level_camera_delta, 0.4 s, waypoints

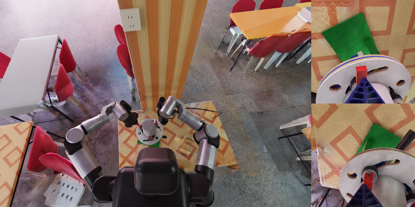R 12 993 397, -12 98 12, 28 15 -95, 0. L -166 1033 391, 23 97 10, 55 -22 81, 0. Camera 1314, -2 88 48, 100 2 0

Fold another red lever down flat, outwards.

R485491494497498504500 L500499501501499499500
